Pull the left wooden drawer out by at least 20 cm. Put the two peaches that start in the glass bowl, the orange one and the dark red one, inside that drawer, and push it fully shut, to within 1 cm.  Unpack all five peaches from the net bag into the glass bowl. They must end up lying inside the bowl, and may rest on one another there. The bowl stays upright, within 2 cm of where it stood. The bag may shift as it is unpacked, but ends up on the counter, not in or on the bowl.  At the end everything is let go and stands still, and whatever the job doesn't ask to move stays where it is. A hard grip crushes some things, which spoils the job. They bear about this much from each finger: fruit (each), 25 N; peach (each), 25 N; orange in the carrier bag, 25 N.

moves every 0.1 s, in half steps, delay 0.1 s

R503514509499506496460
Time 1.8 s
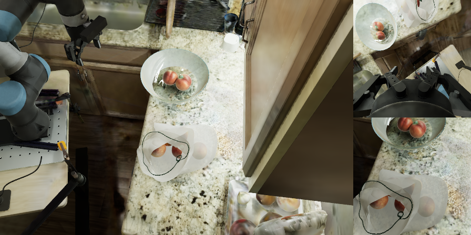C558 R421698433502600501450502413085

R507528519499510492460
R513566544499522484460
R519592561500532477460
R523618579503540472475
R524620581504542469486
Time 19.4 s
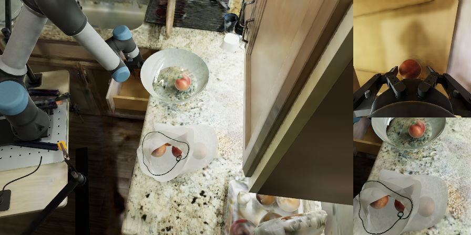C558 R450813509523597497404524512082

R475356502
R482350498500502500500
R500346487500508500492
R511344483500512500492
R529346475500514500492
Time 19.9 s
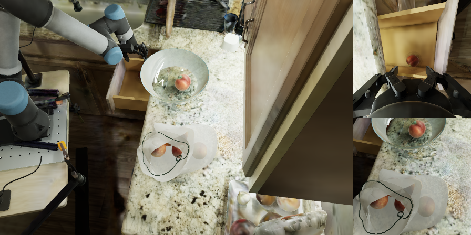C558 R447781507522597496404523515074

R538348470500516500500
R556362455502518499500
R570372444502520499500
R591404426502520499500
R602428416500522500500
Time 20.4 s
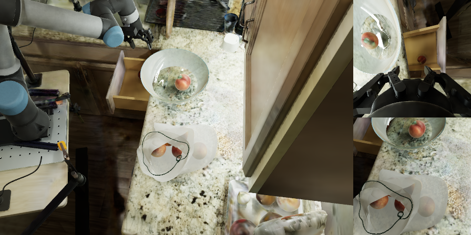C558 R458755498521598494406522527074

R613466406500522500500
R615488405501520502500
R615514405501518502500
R613524406501516502500
R598528417500514500500
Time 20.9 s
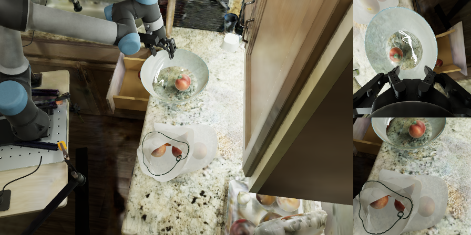C558 R485751476518598491412521542074

R588524430500512500500
R558516454500508500500
R540510469500506500500
R516504486
R509502495
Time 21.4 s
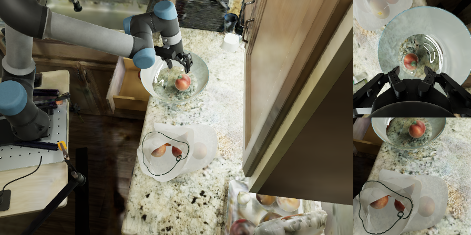C558 R498754465517598490415520548074

hold
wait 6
R504518499501500502500
R508538497502500506500
R513568495505500509500
R516584492506500511500
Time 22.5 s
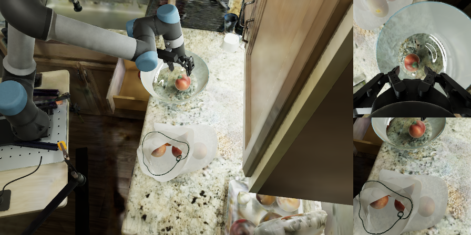C558 R499760465515598491414518548074

R513578494504500507500
R508560493
R505540496
R504536494
R501522497
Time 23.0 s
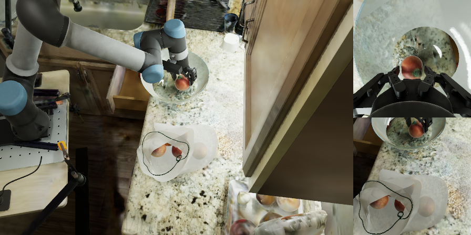C558 R502773464512599493414514549074

R499512496
R497502499501500502487
R497500499501500502487
R497500499500500500488
hold
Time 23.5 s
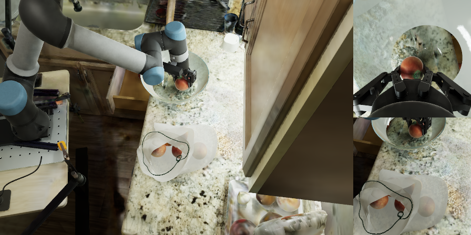C558 R502775464512599493414514549061

hold
hold
hold
R498482501
R494466502
R472432512499494498500
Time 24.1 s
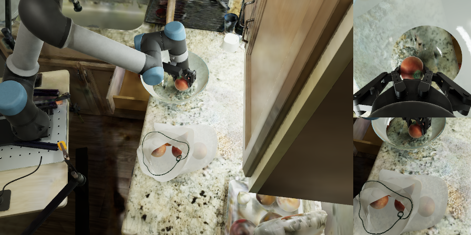C558 R501773464512599493414514549061

R453406523501486496500
R418398539500474494500
R401408549499468492500
R384424555497462491500
R384430555496462489500
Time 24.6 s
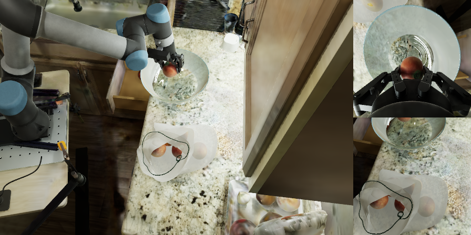C558 R486756470516599494408517535061

R398440548496466489500
R413448541499472490500
R444464528500480494500
R460474520498486494500
R485484512499494496500
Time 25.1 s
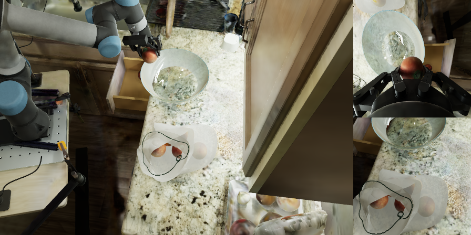C558 R466745479523597497403523512061

R492490507
R499494503
R501494502
R501494502
R501496502
hold
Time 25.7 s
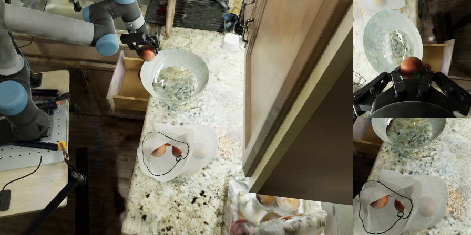C558 R465745479524597497404524511061

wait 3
R483500506
R466502512
R428520523
R400538530
R390576532
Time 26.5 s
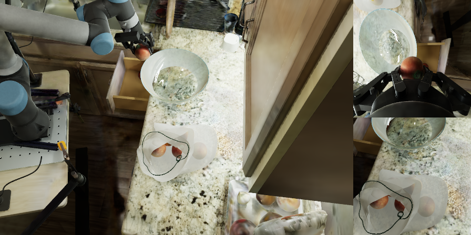C558 R454747483524597497404524511061

R404602529
R435632520
R457644515
R487652505
R503656501
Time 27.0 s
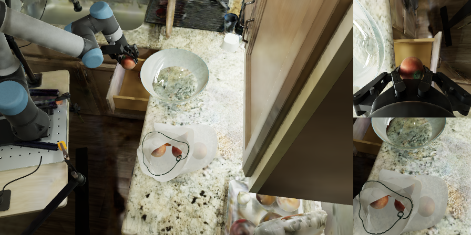C558 R440771488525597497404525511061

R524656496
R530656494
R531638491
R527622493
R521590495
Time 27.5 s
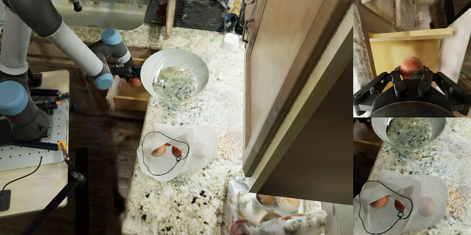C558 R446806488525597497404525511061

R515570495
R511548494
R509540495
R505524496501500502510
R501514497501500502510
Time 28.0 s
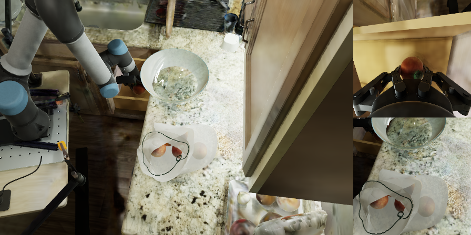C558 R448816487524597497404525511061

R501506497501500502510
R501506497
R499506496
R499506496
R499502498
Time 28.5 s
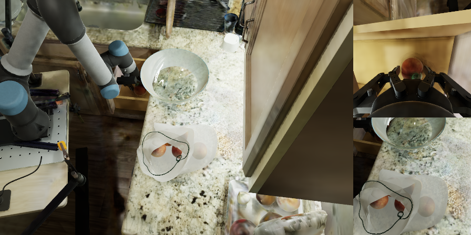C558 R448817487524597497404524511071

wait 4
R496488501
R494474500
R484436503
R478408503
R459380510499500496500
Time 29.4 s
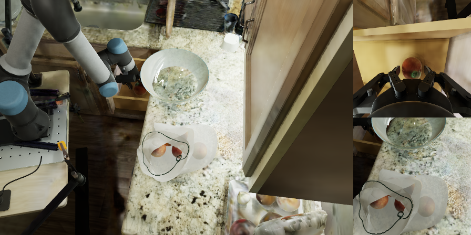C558 R446808487523597497403523511071

R445372513498500494500
R408402528497500484460
R382436539497500478460
R360474548497500472460
R361482550498500471460
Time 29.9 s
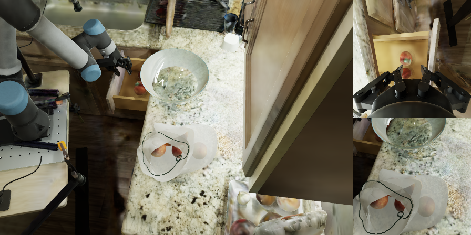C558 R425790493535594495407535510037

R383526542498500471462
R405560533497500472473
R450586515497500478488
R475582507497500484500
R502562499499500492500
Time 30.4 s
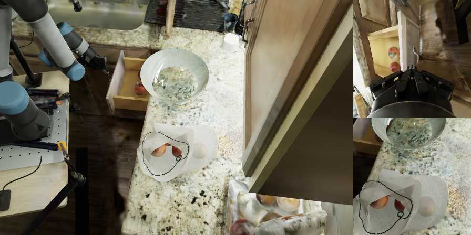C558 R408801500552585494415552510001

R506542500498500494500
R514518497
R516510497499500496499
R518502498
R518502498501500496499
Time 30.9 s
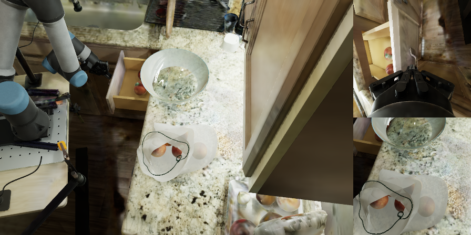C558 R410807499554584493417555509001

R520500497
R520500497499500496499
R535500496498500494499
R549500494499500492499
R577500490500500487499
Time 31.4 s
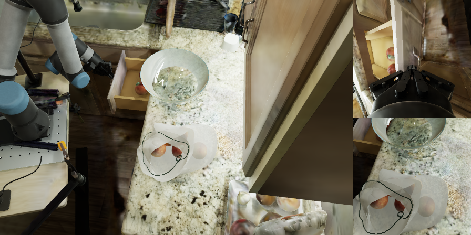C558 R416807499558581493419558509001

R593500487497500486499
R605500487497500484499
R605498487497500486499
R605498487499500485499
R605498485499502485499
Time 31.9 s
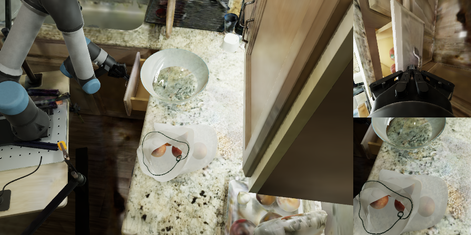C558 R438807496566575492425566508001

R605498485499502484499
R605498485499502484499
R599498487497500484499
R591498488497500486499
R569498491499500490499
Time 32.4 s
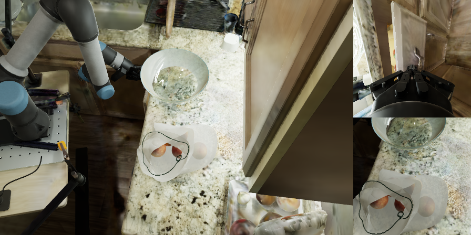C558 R461807493574567491434575507001

R552498492500500494499
R532500495
R528500495
R520500495
R520500495
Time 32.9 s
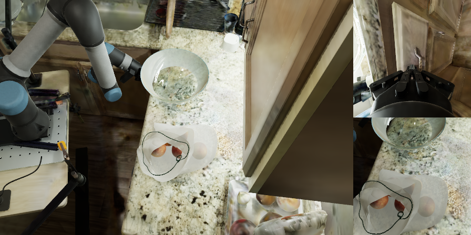C558 R469807492576565491436576507001

R512502498
R506502498
hold
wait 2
R485492501
R473484503
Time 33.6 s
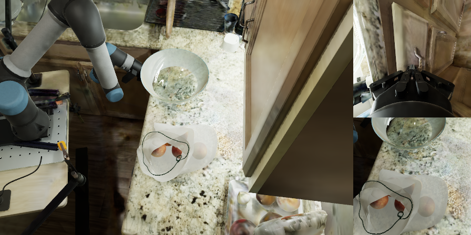C558 R470807492576565491436576507001

R439454508
R417432512
R401402509498498501499
R405392505496498501499
R429374484490490508540
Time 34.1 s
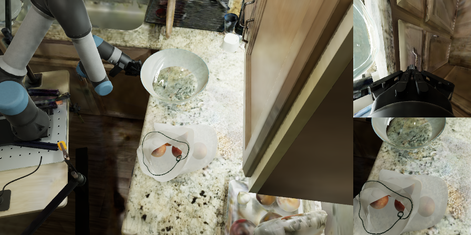C558 R455794493575565490435576506001

R449366469486484513540
R480362448480476522540
R494362441479474524540
R516374423477470525540
R524384411475468526538
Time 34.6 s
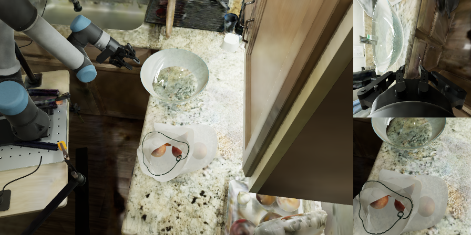C558 R447766484567574492426565486048

R540410395476464527525
R550424388476462529512
R562448379480462528500
R568460377481462525500
R573478375483464525500
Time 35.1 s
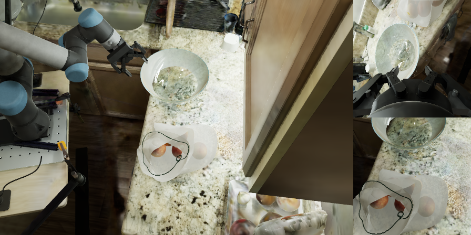C558 R459748456549587494423540451078

R576484377485464524500
R578494378487464524500
R581498379489464523500
R584506380489462523500
R586508381490462525500
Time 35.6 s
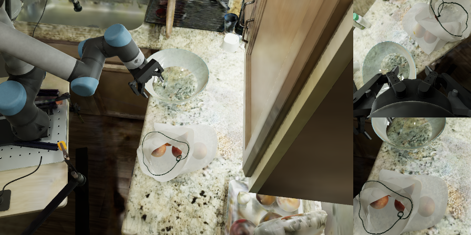C558 R477746429533594496435520427078

R587514385491462524500
R588516387493462523500
R591522390495462523500
R594524391495460523500
R595528395498462524500
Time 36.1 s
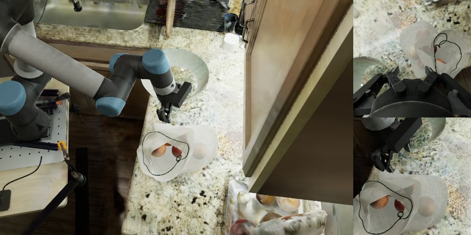C558 R496750405517598498455506411078

R594530398498462524500
R584530412500466519500
R572528427500470517500
R546520450501480510500
R533514467501488508500
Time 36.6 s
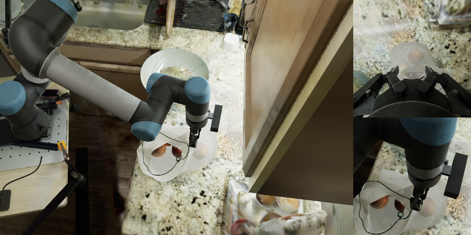C558 R516756384501600500481500402078

R512508485501494504500
R506504494
hold
hold
hold
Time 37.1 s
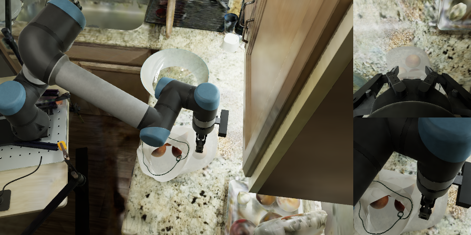C558 R518757382500600500484500401078

R500514500
R499528498
R499558496
R496578495
R496580495
R497566497
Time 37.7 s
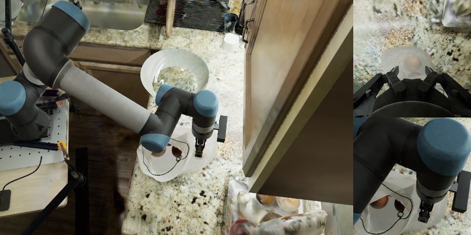C558 R517767382500600500484500401078

R499548498
R499542498
R499534498
R498530501
R498518501
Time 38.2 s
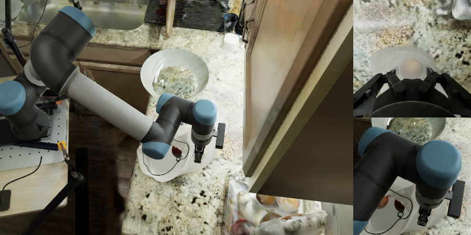C558 R517778381500600500484500401078

R498510501
R498502501500502500487
R498500501500502500487
R500500500500500500489
hold
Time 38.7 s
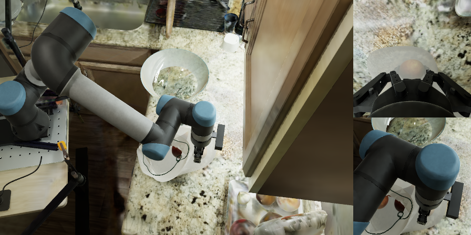C558 R517779381500600501483500401066

hold
hold
hold
R501480502
R501460502
R493420528
